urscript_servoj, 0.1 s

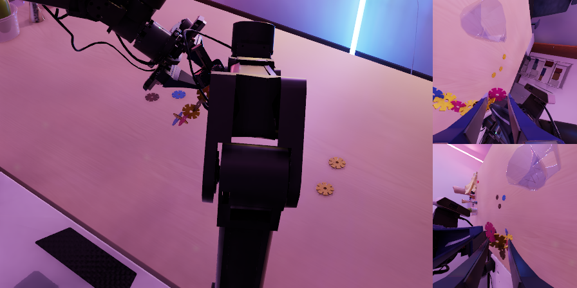R joints 33 87 61 -11 -22 53, 327 -11 166, 38 72 -58, 0 -62 -78, 31. L joints -31 91 69 -19 23 -75, 346 5 178, 37 -70 -61, 37 -49 79, 31. Camera -268 -476 707, 60 45 -66, 60 -80 0
servoj([0.5798, 1.5118, 1.0609, -0.1953, -0.3810, 0.9300]) # right
rq_move(164) # right
servoj([-0.5417, 1.5919, 1.2114, -0.3287, 0.3932, -1.3102]) # left
rq_move(164) # left

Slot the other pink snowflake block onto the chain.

servoj([0.5877, 1.5126, 1.0579, -0.2363, -0.3908, 0.9298]) # right
rq_move(254) # right
servoj([-0.5486, 1.5946, 1.2113, -0.3468, 0.3973, -1.3120]) # left
rq_move(255) # left
